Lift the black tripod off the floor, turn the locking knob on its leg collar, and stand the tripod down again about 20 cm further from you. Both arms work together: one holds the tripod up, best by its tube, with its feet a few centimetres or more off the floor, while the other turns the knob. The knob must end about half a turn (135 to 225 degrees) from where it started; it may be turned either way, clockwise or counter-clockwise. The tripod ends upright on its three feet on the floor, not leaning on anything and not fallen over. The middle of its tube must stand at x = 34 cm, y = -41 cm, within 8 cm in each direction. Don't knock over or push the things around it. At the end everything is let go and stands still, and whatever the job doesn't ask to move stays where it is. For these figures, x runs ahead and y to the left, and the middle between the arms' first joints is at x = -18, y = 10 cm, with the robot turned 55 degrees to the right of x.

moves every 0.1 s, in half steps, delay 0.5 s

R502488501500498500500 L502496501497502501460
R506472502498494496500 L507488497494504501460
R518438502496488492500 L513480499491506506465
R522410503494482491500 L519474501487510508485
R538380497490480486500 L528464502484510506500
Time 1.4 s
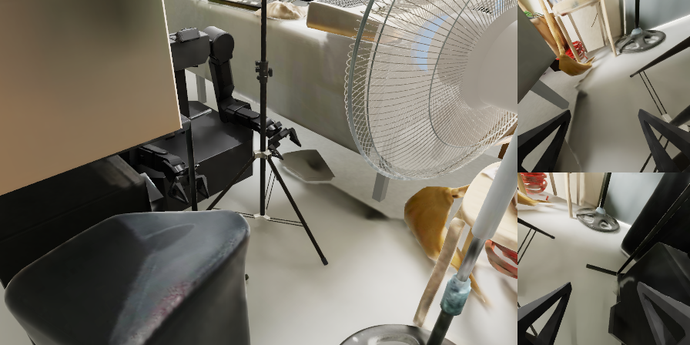C535 R453719522559540430436470430098e361710599 L544717601563537431422529444099e480711702

R552368499488482485500 L531460497482510509500
R563370506490482483500 L528456483479510513500
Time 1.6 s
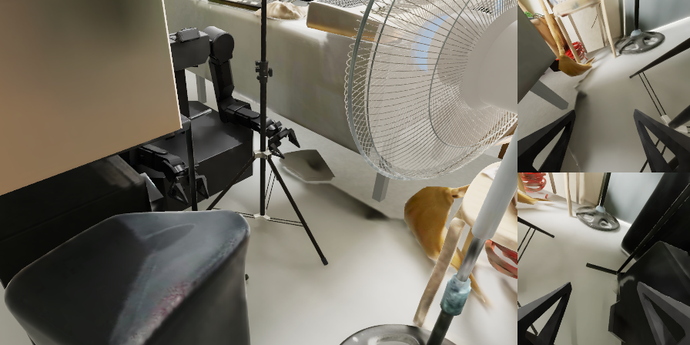C535 R453719522559541430436471429098e361710599 L544717600562536430422527444075e480711703

R571378516493480481500 L529458481481508514500
R576388527495478482495 L526462476482508517500
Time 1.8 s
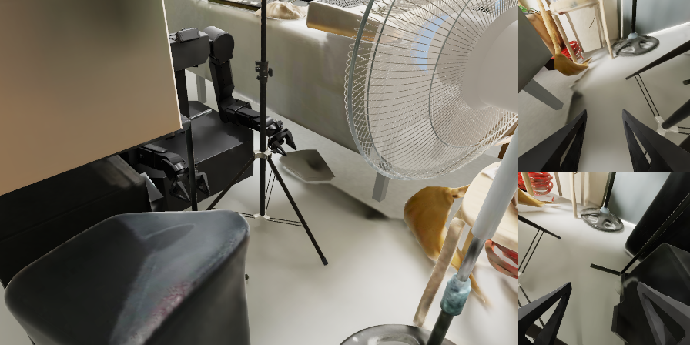C535 R455716524563541434439474425098e360710598 L543717600558536427419520445050e481710703

R577392535496478481495 L523464472482508517500
R578398553498478477495 L523462465480508518500
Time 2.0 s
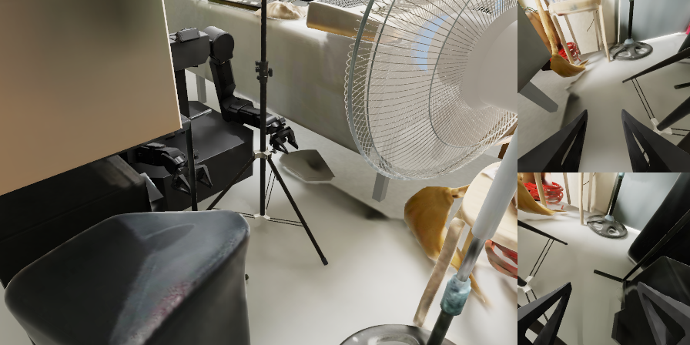C535 R459707524568539438443475422098e361709593 L545714600554534423416513447049e483709705

R576400563500476478500 L521464461481508521500
R565404575500474478496 L516464458480508523500
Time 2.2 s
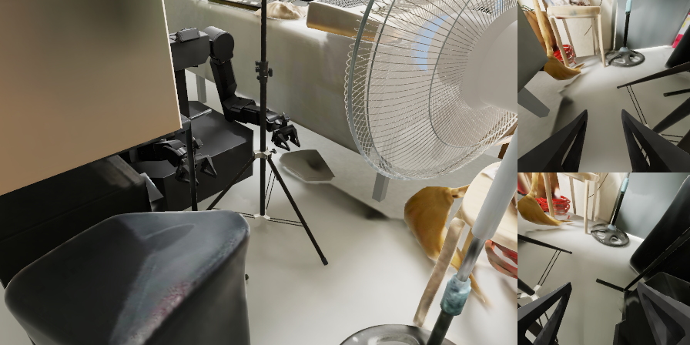C535 R465696525573535441446477419098e366709588 L547710599549530418414503450049e486709704

R558402578500476476500 L513464456482510524500
R548408590501476477495 L509468455483510525500
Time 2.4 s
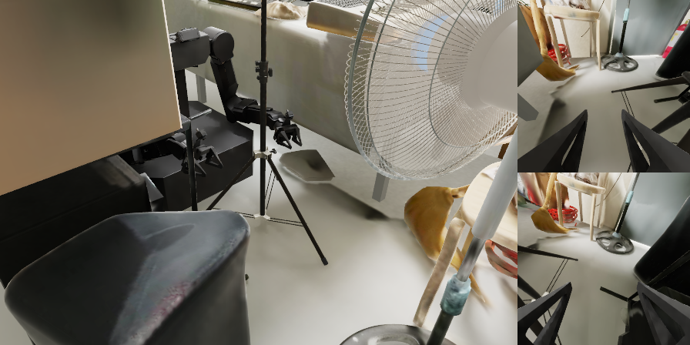C535 R471688527578532446450479416095e371709584 L548707596544528415412493453049e488709702

R543410597503476478500 L507468454482510524500
R536412601503476478500 L505470457483512525500
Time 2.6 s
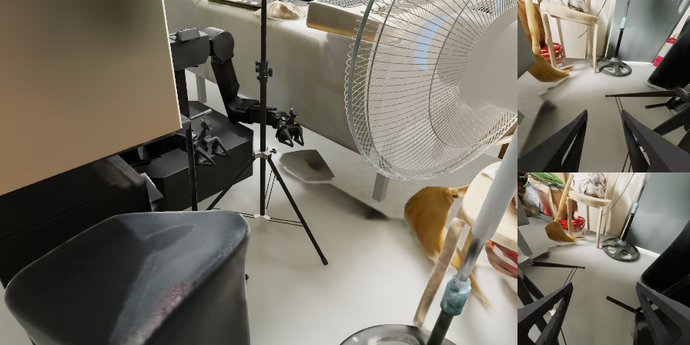C535 R478680532583527452455483412094e377709581 L549704593539525411412482456049e490709699

R533412602502478475500 L504474459486512524500
R528422594503482478500 L505474467488512518500
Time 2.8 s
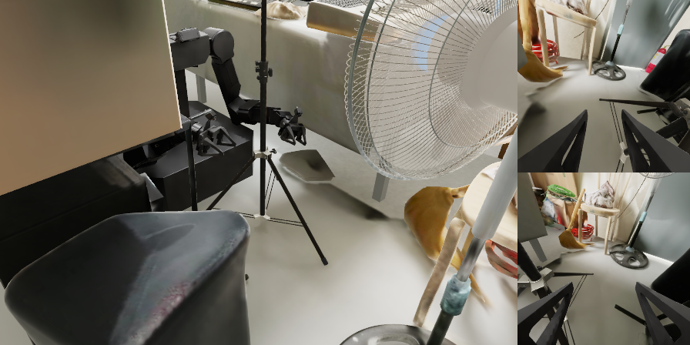C535 R484672538588523459461487409092e383709580 L551701590534522409413471460049e493709696

R528430584505484482500 L503478471489512517500
R519444558502490487500 L505486482495506511500
